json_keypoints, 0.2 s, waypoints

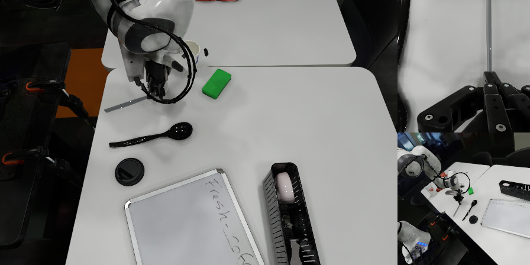R 454 108 38, -34 -8 -94, -26 97 1, 3. Camera 585 -363 682, 1 46 -89, 100 -5 -1
{"arm": {"points": [494.0, 118.2, 150.2, 456.6, 97.4, 37.5, 450.8, 119.3, 37.6]}}

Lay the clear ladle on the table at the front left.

{"arm": {"points": [490.3, 122.4, 146.5, 453.0, 102.8, 33.8, 447.7, 122.1, 33.9]}}
